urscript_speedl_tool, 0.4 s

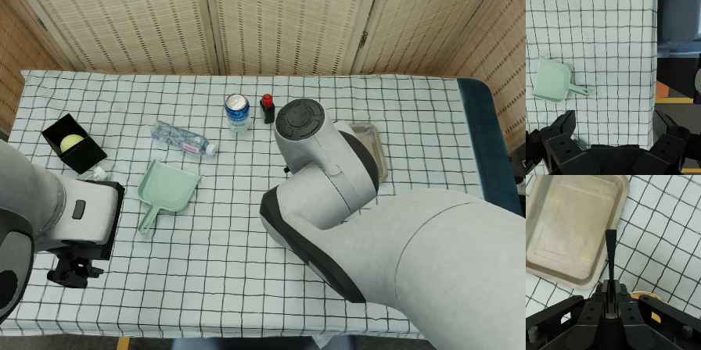R 117 726 291, 22 97 10, 42 0 -91, 6. L -258 543 119, 1 100 2, -6 2 -100, 85. Camera 858, -1 92 39, 100 1 0

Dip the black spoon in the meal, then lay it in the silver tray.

speedl(in_tool([0.099, -0.078, 0.076, 0.00, -0.62, 0.37]), a=5) # right
rq_move(255) # right
speedl(in_tool([0.000, 0.000, 0.000, 0.00, 0.00, 0.00]), a=5) # left
rq_move(0) # left
